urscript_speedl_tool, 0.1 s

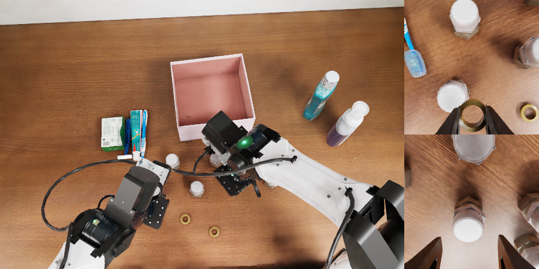R 63 822 222, -3 100 4, 78 -1 62, 44. L -124 808 179, 18 87 46, 93 0 -37, 20. Camera 894, -2 93 37, 100 2 0

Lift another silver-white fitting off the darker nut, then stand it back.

speedl(in_tool([0.002, -0.001, 0.006, 0.00, 0.00, 0.00]), a=5) # right
rq_move(136) # right
speedl(in_tool([0.000, 0.000, 0.000, 0.00, 0.00, 0.00]), a=5) # left
rq_move(231) # left
